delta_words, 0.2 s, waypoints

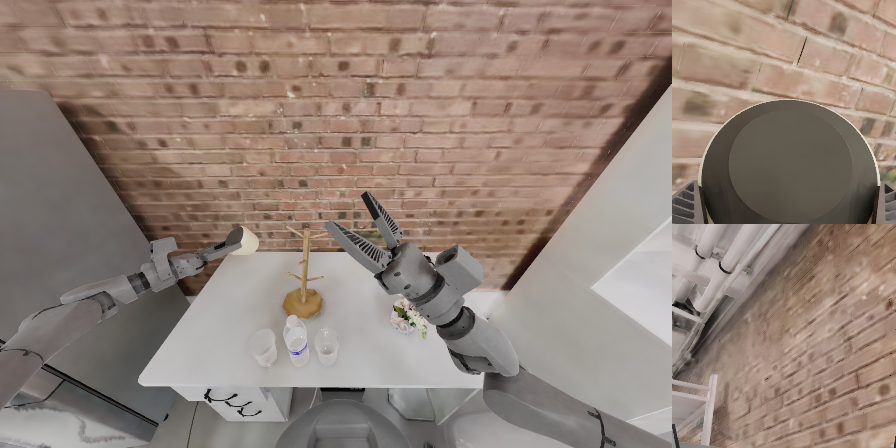R 28 160 296, -68 -61 42, 52 0 85, 119. L -393 444 548, 56 14 81, 80 -31 -50, 95. Base. Camera 721, 0 54 84, 100 0 0

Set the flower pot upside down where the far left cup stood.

R right 0 open 1 L left 18 down 38 away 7 tipnear 1 tipleft 7 close 40 B500500500
